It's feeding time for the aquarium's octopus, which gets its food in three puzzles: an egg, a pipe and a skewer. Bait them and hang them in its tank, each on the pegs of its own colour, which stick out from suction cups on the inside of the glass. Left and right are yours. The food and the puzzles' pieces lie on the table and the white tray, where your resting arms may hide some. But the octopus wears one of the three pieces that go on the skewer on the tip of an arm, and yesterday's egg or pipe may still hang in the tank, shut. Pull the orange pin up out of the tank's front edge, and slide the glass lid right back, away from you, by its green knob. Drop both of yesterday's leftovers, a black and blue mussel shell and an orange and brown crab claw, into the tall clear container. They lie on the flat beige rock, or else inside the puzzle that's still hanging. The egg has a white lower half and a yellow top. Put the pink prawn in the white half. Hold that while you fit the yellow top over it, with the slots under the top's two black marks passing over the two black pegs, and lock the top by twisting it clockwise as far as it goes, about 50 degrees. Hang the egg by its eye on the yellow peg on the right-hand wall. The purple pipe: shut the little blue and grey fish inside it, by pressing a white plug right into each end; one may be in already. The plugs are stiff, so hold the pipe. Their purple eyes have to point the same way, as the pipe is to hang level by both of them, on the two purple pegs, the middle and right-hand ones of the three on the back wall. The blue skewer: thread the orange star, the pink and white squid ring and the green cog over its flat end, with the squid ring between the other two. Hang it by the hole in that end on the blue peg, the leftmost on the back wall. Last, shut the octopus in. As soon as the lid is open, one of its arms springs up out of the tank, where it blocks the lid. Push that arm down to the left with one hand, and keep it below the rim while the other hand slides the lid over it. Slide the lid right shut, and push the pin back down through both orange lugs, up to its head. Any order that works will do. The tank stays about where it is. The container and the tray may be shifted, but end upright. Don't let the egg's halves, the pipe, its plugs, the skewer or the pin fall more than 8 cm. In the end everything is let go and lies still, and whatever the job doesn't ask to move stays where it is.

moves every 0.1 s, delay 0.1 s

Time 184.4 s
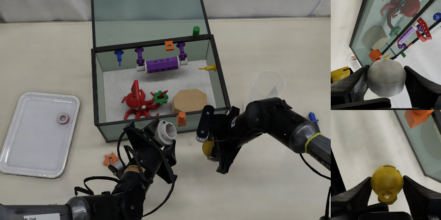C567 R524685305467594499527511596051 L494669310533549581443442558058

R479469505501496516490
R484475504501497513490
R482472504502496515490
R480469505502495517490
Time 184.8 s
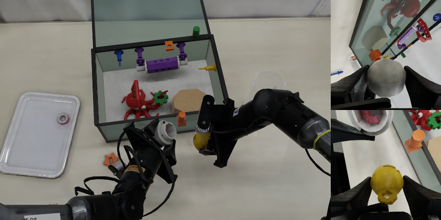C567 R518676306452588498522514597051 L494669310532549581443442558058

R484476504502495513490
R483473505503495514490
R483472504503494515490
R486476504502495513490
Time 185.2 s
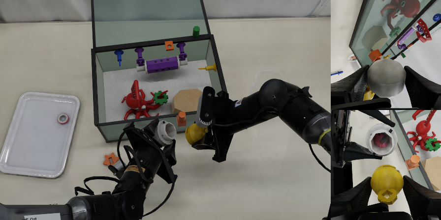C567 R512667307439579496514515598051 L494669310532549581443442558058

R486478503502496512490
R487482503502496511490
R487484503502496510490
R489488503502497509490
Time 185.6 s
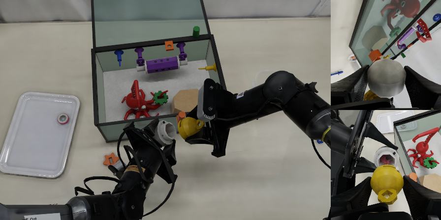C567 R508660308429571495507514599051 L494669310532549581443442558058

R490497502500499505490
R492504502
R492508502
R491510502
